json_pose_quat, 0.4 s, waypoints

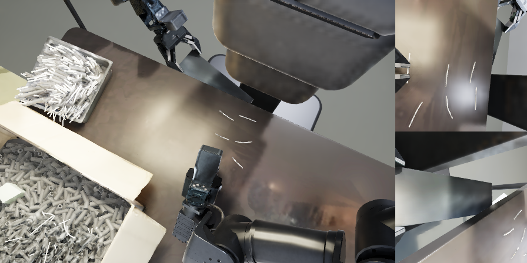R -104 -233 -53, 21 73 -65, 96 -27 0, 76. L 174 -37 30, -65 -7 -75, -12 99 1, 8. Camera 305 -7 849, -24 -11 -96, -44 90 0
{"right": {"position": [-0.104, -0.233, -0.053], "rotation": [0.252, -0.724, -0.549, -0.332], "gripper": 0.076}, "left": {"position": [0.174, -0.037, 0.030], "rotation": [0.351, 0.059, -0.934, 0.018], "gripper": 0.008}}

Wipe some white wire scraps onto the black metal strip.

{"right": {"position": [-0.104, -0.216, -0.050], "rotation": [0.248, -0.734, -0.533, -0.339], "gripper": 0.034}, "left": {"position": [0.175, -0.037, 0.030], "rotation": [0.352, 0.061, -0.934, 0.020], "gripper": 0.007}}
